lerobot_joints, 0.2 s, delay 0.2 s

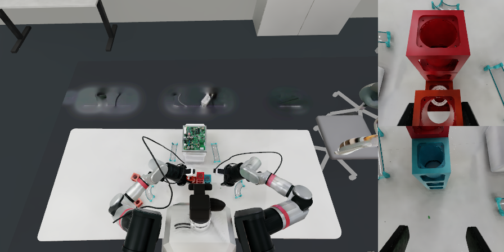R joints -44 -72 42 -113 97 -55 48, 309 -169 133, 5 47 -88, 99 -10 0, 66. L joints -39 40 -27 -101 -104 -68 -33, 314 46 128, -2 -68 -73, -100 3 0, 45. Camera -89 17 1425, 51 2 -86, 0 -100 -2
{"right_j1.pos": -43.5, "right_j2.pos": -71.7, "right_j3.pos": 42.3, "right_j4.pos": -112.7, "right_j5.pos": 97.0, "right_j6.pos": -55.1, "right_j7.pos": 47.6, "right_grip.pos": 77, "left_j1.pos": -38.9, "left_j2.pos": 39.8, "left_j3.pos": -26.7, "left_j4.pos": -101.4, "left_j5.pos": -104.0, "left_j6.pos": -68.2, "left_j7.pos": -33.3, "left_grip.pos": 52}

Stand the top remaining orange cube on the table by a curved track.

{"right_j1.pos": -43.5, "right_j2.pos": -71.7, "right_j3.pos": 42.3, "right_j4.pos": -112.7, "right_j5.pos": 97.0, "right_j6.pos": -55.1, "right_j7.pos": 47.6, "right_grip.pos": 77, "left_j1.pos": -37.8, "left_j2.pos": 42.7, "left_j3.pos": -24.2, "left_j4.pos": -103.9, "left_j5.pos": -101.2, "left_j6.pos": -69.7, "left_j7.pos": -33.3, "left_grip.pos": 37}
